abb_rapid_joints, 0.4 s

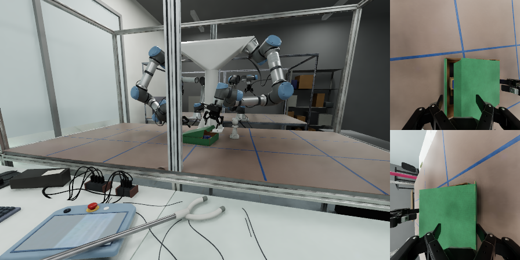R joints 33 -68 80 -13 113 -264, 432 -121 69, 13 70 -71, -12 -70 -71, 88. L joints -37 -129 -89 -106 -123 -60, 466 78 118, -4 -26 -97, -17 -95 26, 87. Camera 1688 256 341, -95 -23 -20, -24 97 0
T_ROB_R: MoveAbsJ [32.6,-67.6,79.9,-12.9,113.3,-263.7], vmax, fine, tool0;
T_ROB_R: g_MoveTo 87.7;
T_ROB_L: MoveAbsJ [-37.3,-129.4,-89.4,-106.1,-123.1,-59.8], vmax, fine, tool0;
T_ROB_L: g_MoveTo 87.4;

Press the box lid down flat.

T_ROB_R: g_MoveTo 87.8;
T_ROB_L: MoveAbsJ [-36.3,-129.3,-84.8,-112.9,-123.4,-61.5], vmax, fine, tool0;
